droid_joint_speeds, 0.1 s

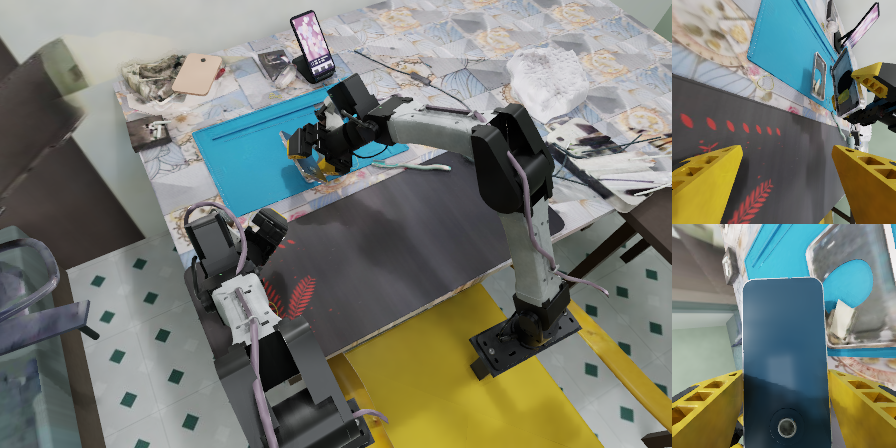R joints 18 124 96 -23 -27 48, 502 12 98, 40 60 -69, -18 -69 -70, 76. L joints 4 83 40 -5 31 -35, 359 169 97, 61 -47 -64, 18 -70 69, 89. Camera -71 226 826, 47 -24 -85, -43 -90 1

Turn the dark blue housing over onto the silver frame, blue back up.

[0.05, 0.34, 0.62, -0.55, 0.53, -0.48, 0.34, -0.21, -0.55, -0.47, -0.03, -0.67, 0.29, 0.06]
